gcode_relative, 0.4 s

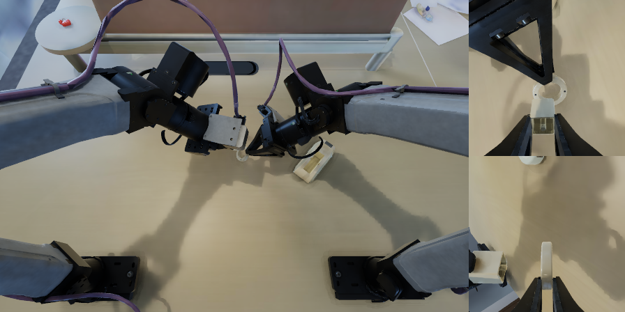R 269 -43 90, -10 73 -68, 7 -68 -73, 8. L 274 12 126, 2 -63 -78, -94 24 -22, 16. Camera 56 1 559, 39 0 -92, 0 -100 0

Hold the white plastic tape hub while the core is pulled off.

T1 G91 G1 X2.1 Y-2.7 Z-32.0 A2.9 B0.2 C7.6 S1.0
T2 G91 G1 X31.1 Y24.4 Z-11.8 A14.3 B2.2 C7.1 S10.7
